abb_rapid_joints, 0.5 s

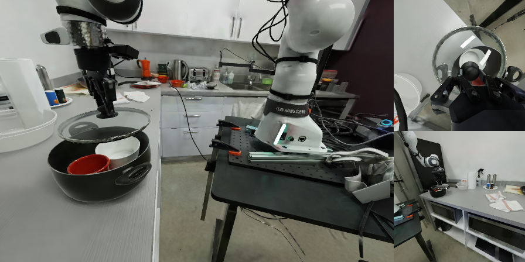R joints -3 21 22 -122 -14 138 -36, 529 186 185, -4 -2 -100, -91 42 3, 46. Camera 178 559 360, 17 -88 -45, -97 -23 7
MoveAbsJ [-2.9,20.8,22.5,-121.7,-14.1,138.0,-36.1], vmax, fine, tool0;
g_MoveTo 46.1;

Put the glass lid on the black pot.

MoveAbsJ [0.8,18.2,23.7,-125.1,-14.0,141.3,-29.3], vmax, fine, tool0;
g_MoveTo 5.6;
